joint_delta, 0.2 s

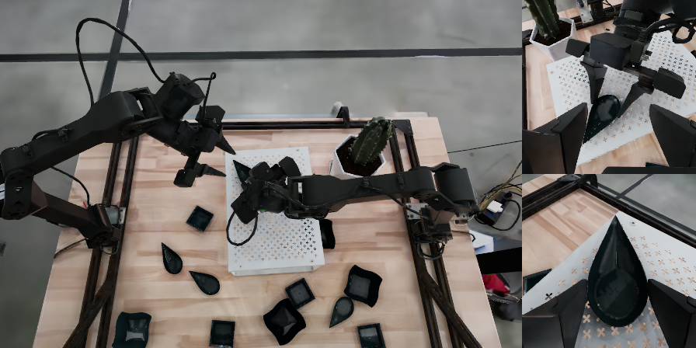R joints -1 111 89 -29 34 35, 104 38 172, 57 51 -64, 67 -74 0, 49. L joints 29 85 87 -56 29 40, 101 94 288, -19 -70 -69, -94 33 -8, 50. Camera -191 22 914, 39 -1 -92, -2 -100 0

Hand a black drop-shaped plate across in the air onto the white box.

R499501491509498502458 L500500500500500500501
